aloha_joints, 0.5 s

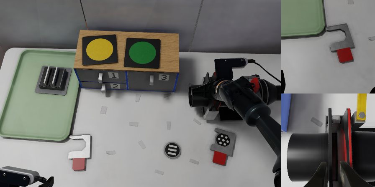R joints 15 94 -63 -16 34 23, 399 -224 163, 49 1 -87, 7 -100 2, 13. L joints 1 8 -26 -9 70 7, 100 274 222, 67 -15 -72, -15 -99 7, 100. Camera -17 -7 956, 44 1 -90, 3 -100 0
[0.022, 0.142, -0.460, -0.158, 1.221, 0.128, 1.00, 0.257, 1.648, -1.107, -0.283, 0.598, 0.398, 0.13]

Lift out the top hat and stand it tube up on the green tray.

[0.022, 0.142, -0.460, -0.158, 1.221, 0.128, 1.00, 0.254, 1.696, -1.046, -0.327, 0.487, 0.448, 0.12]
